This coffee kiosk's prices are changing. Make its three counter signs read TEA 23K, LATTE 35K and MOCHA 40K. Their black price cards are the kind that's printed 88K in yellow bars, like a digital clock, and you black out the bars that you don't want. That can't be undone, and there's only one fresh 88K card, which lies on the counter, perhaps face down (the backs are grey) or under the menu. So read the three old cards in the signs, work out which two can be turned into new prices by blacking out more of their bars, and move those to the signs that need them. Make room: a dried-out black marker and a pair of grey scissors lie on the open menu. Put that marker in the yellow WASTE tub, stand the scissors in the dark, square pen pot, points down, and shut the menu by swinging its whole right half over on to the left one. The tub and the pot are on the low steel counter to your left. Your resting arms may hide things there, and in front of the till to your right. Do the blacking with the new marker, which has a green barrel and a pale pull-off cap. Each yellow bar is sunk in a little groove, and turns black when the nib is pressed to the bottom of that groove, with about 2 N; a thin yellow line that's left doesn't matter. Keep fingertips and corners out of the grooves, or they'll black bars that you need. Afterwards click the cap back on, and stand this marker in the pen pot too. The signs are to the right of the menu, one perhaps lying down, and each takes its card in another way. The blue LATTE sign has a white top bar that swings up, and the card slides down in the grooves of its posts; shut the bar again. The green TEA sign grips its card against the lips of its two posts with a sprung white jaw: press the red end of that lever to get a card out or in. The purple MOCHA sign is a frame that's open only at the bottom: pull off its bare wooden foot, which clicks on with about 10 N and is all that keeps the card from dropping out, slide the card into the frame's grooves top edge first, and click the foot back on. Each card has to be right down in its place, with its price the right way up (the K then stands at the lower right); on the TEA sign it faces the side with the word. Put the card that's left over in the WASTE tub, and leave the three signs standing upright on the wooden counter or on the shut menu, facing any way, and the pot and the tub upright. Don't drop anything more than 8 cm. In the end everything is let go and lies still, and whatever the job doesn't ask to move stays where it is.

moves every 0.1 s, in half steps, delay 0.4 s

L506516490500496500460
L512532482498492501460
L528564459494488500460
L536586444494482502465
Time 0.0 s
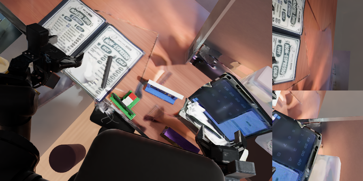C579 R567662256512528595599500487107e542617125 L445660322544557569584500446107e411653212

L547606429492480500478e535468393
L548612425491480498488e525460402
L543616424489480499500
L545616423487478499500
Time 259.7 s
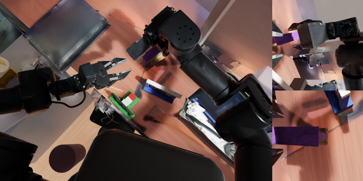C579 R524684330513599508438501578058e565624255 L491666305586526544542514410033e374613250

R505476496e525468508
R508482508
R502492506
R499494504
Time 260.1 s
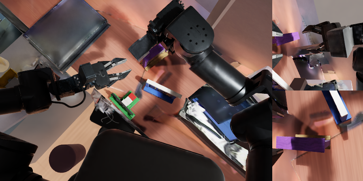C579 R526671326514599509437501578058e573620254 L491666305586526544542514410033e374613250

R499492504
R499492504
R499494502
R498496501
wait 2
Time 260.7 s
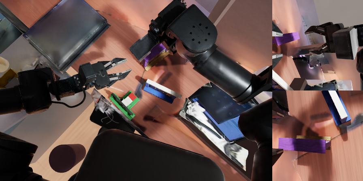C579 R527669326514598510437501578058e576617255 L491666305586526544542514410033e374613250

hold
hold
hold
hold
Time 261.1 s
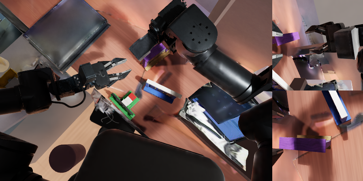C579 R527669326514598511437501578058e576617255 L491666305586526544542514410033e374613250

hold
hold
hold
hold
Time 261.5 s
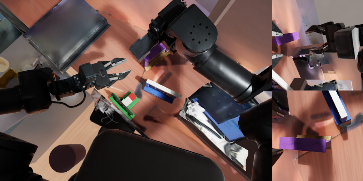C579 R527669326514598511437500578058e576617255 L491666305586525544542514410033e374613250

hold
hold
hold
hold
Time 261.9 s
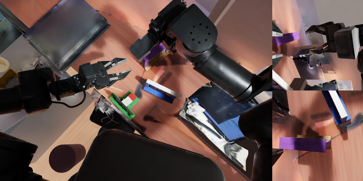C579 R527669326514598511437500578058e576617255 L491666305586525544542514410033e374613250

done
